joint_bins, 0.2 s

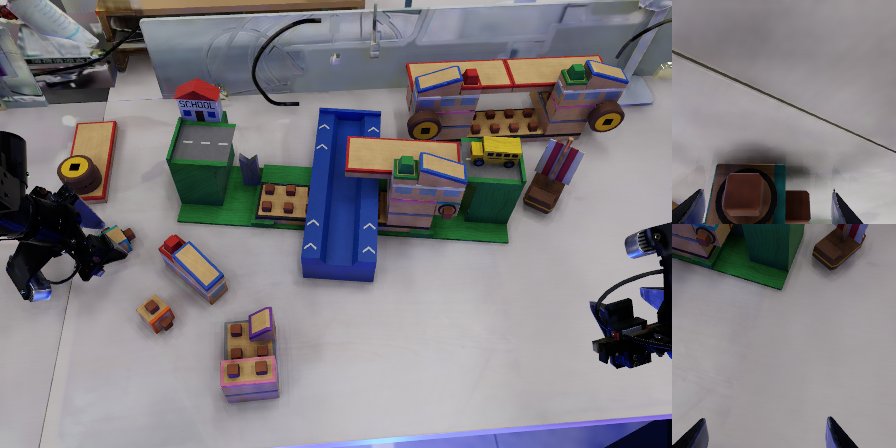R joints -17 48 45 -44 -22 -23, 259 -311 178, 68 19 -71, 26 -96 0, 53. L joints 10 115 78 -35 26 -123, 440 303 21, 32 -38 -87, 77 63 0, 62. Camera -2 0 710, 56 -2 -83, -2 -100 1

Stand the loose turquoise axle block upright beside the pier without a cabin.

128 128 128 128 128 128 157 128 128 128 128 128 128 183
